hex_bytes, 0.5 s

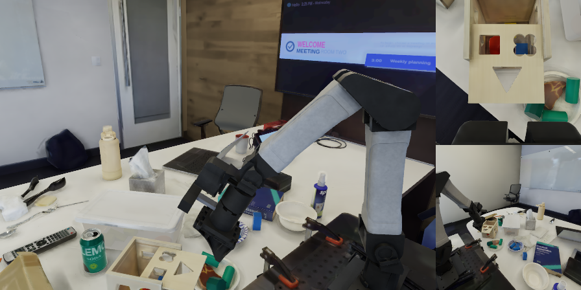R 22 470 527, -42 90 11, 24 -1 97, 0. Camera 650, 1 34 94, 100 -4 0

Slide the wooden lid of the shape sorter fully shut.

7E97CA8FD7F2803807FFF
